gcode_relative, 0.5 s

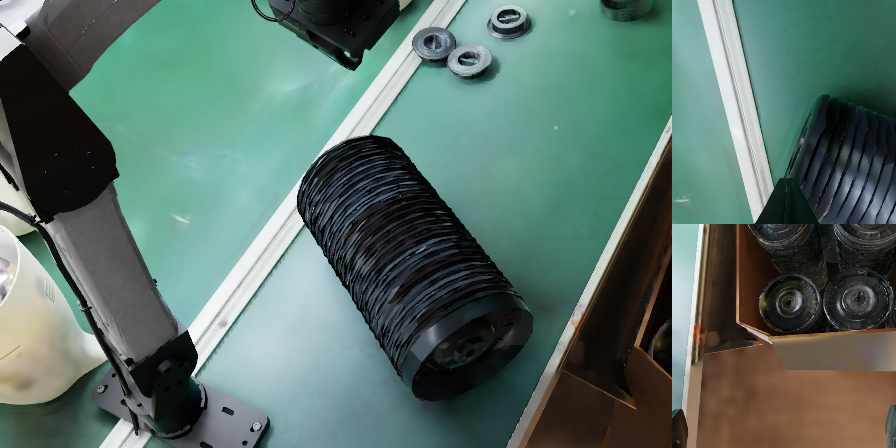R 150 -157 234, 58 22 -79, 0 -96 -27, 85. L 332 319 223, 22 11 -97, -21 -96 -15, 0. Camera -114 -41 706, 43 45 -78, 48 -85 -22

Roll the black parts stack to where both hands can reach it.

T1 G91 G1 X-18.5 Y49.2 Z-15.0 A2.9 B-1.8 C-0.8 S48.2
T2 G91 G1 X8.6 Y-20.3 Z-19.2 A1.2 B2.7 C-2.0 S0.0
